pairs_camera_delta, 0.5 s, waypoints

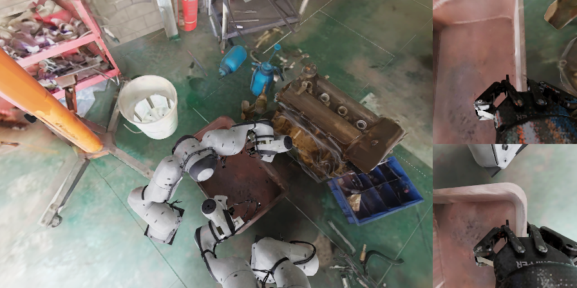R 59 422 1209, 27 47 84, -80 60 -8, 43. L 222 30 1370, -37 10 92, 79 -48 37, 41. Camera 1355, 0 -38 -93

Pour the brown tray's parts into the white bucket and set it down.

R: position x=-24 y=-30 z=-62 rotation rx=-0.1 ry=+0.4 rz=-0.2 grip=+45 | L: position x=+22 y=-4 z=-66 grip=+47
